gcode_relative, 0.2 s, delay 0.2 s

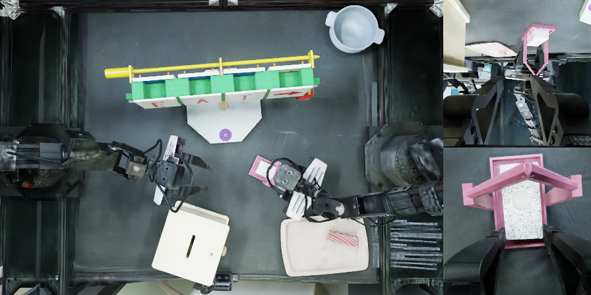R -44 -156 22, 25 46 -85, 88 -47 0, 36. L -39 36 125, -24 -87 -43, 97 -26 -2, 34. Camera 4 -9 862, 4 1 -100, 0 -100 -1

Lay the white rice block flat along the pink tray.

T1 G91 G1 X0.2 Y-1.2 Z-1.2 A-0.1 B0.2 C-0.2 S48.6
T2 G91 G1 X0.0 Y0.0 Z0.0 A0.0 B0.0 C0.0 S33.9
